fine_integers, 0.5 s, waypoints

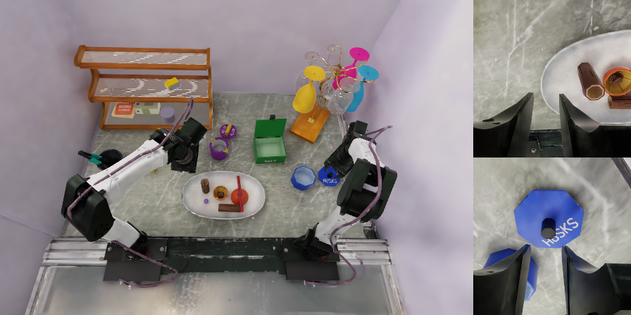R 297 -427 57, 17 -18 -97, -72 -69 0, 33. L 256 141 145, 38 -1 -93, -11 -99 -3, 28. Camera -156 5 976, 48 -4 -87, 0 -100 5
29750,-42741,5686,27826,-11835,3542,3345,25574,14068,14454,-30714,1727,-6036,2778

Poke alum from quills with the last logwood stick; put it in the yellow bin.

29747,-42655,5685,27783,-11901,3567,3380,17565,-927,12454,-29899,-2194,-8401,2842
